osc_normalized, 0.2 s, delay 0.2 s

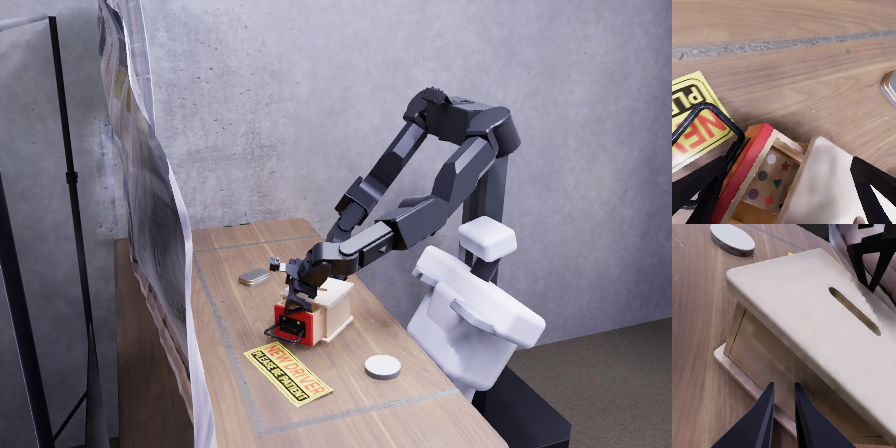R 508 214 68, 40 80 -45, 88 -20 44, 15. L 658 307 120, 40 -50 -77, -30 -87 40, 98. Camera 1020 1693 841, -31 -88 -34, -94 34 0

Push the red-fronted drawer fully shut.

[0.000, 0.000, 0.000, 0.000, 0.000, 0.000, 0.69, 0.001, 0.001, 0.005, 0.000, 0.000, 0.000, -0.97]
